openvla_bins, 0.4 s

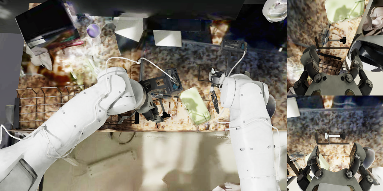R 261 -57 1056, 7 -24 97, 99 13 -4, 100. L 36 25 1028, 42 15 89, 29 91 -29, 101. Camera 1055, 0 -31 -95

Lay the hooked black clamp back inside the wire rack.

128 128 128 128 128 128 214 138 133 150 128 128 128 215
